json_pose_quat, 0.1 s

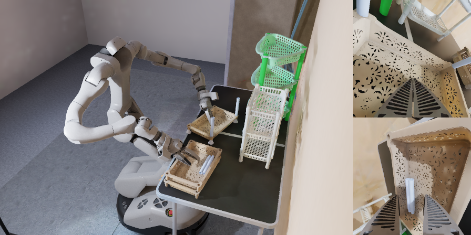R 532 -238 103, 72 24 -65, -68 8 -73, 63. L 519 235 20, 50 -57 -65, -20 -80 56, 0. Camera 886 -1462 1253, -28 77 -56, 94 34 0
{"right": {"position": [0.532, -0.238, 0.103], "rotation": [0.372, -0.651, 0.633, -0.195], "gripper": 0.063}, "left": {"position": [0.519, 0.235, 0.020], "rotation": [0.312, 0.909, -0.013, 0.277], "gripper": 0.000}}

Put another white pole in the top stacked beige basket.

{"right": {"position": [0.532, -0.237, 0.104], "rotation": [0.372, -0.652, 0.631, -0.195], "gripper": 0.064}, "left": {"position": [0.514, 0.241, 0.011], "rotation": [0.302, 0.914, -0.011, 0.269]}}
